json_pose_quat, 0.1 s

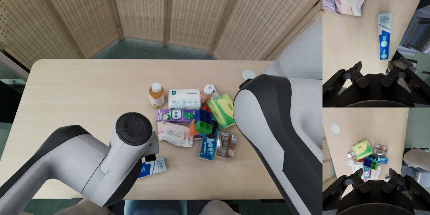R 334 -252 309, 0 1 -100, -100 -1 0, 85. L 211 121 171, -7 26 -96, -97 -24 1, 85. Camera 153 -14 795, 37 0 -93, 3 -100 1
{"right": {"position": [0.334, -0.252, 0.309], "rotation": [0.004, -0.709, 0.705, 0.004], "gripper": 0.085}, "left": {"position": [0.211, 0.121, 0.171], "rotation": [0.081, -0.778, 0.613, 0.110], "gripper": 0.085}}

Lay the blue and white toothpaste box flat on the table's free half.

{"left": {"position": [0.190, 0.094, 0.128], "rotation": [0.096, -0.791, 0.590, 0.133]}}
